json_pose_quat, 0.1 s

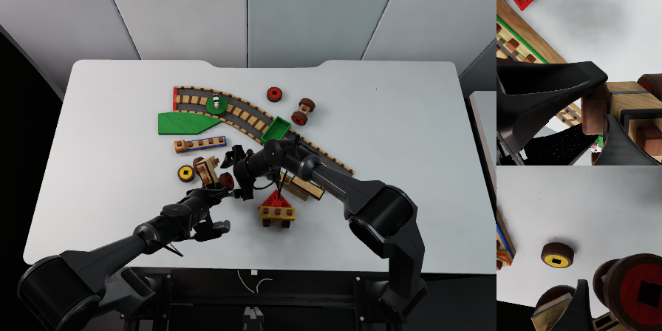R 287 99 107, -3 56 -82, -96 -23 -13, 74. L 256 141 118, 62 -27 -74, -15 88 -44, 31. Camera -5 37 954, 37 1 -93, 2 -100 0
{"right": {"position": [0.287, 0.099, 0.107], "rotation": [0.226, -0.762, 0.576, 0.191], "gripper": 0.074}, "left": {"position": [0.256, 0.141, 0.118], "rotation": [0.305, -0.146, 0.921, -0.193], "gripper": 0.031}}

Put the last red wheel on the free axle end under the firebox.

{"right": {"position": [0.301, 0.080, 0.129], "rotation": [0.237, -0.784, 0.551, 0.160]}, "left": {"position": [0.256, 0.148, 0.118], "rotation": [0.320, -0.120, 0.926, -0.158], "gripper": 0.015}}
